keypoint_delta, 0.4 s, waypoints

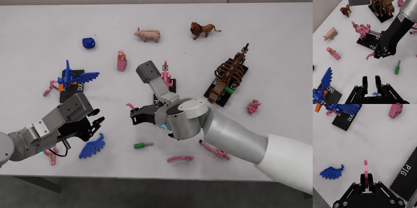R -68 743 308, -57 73 38, 76 28 58, 5. L -154 658 261, 56 63 54, 55 20 -81, 17. Camera 848, -1 91 41, 100 1 0

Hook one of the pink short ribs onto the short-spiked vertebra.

R551456441491490499483496484 L562487500503517454533511455
